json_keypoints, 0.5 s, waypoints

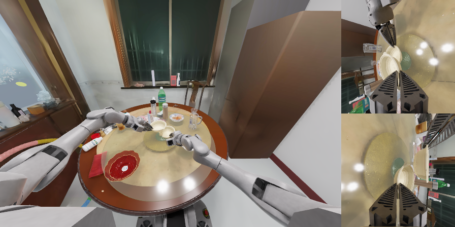R 507 27 48, 75 34 -57, 52 24 82, 4. L 521 189 118, 48 -54 -69, -44 53 -73, 6. Base. Camera -117 25 636, 86 0 -50, 1 -100 0
{"right": {"points": [417.6, -13.3, 116.4, 501.0, 24.3, 37.8, 513.5, 30.2, 57.6]}, "left": {"points": [462.6, 253.7, 201.1, 515.1, 195.6, 109.2, 526.4, 182.1, 127.8]}, "base": [0.0, 0.0, 0.000]}

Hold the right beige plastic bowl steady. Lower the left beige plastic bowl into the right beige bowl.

{"right": {"points": [417.6, -13.2, 116.4, 502.1, 24.8, 39.5, 512.4, 29.7, 55.9]}, "left": {"points": [465.9, 208.1, 197.4, 519.1, 149.7, 106.5, 528.1, 139.0, 120.8]}, "base": [-0.2, 0.0, 0.000]}
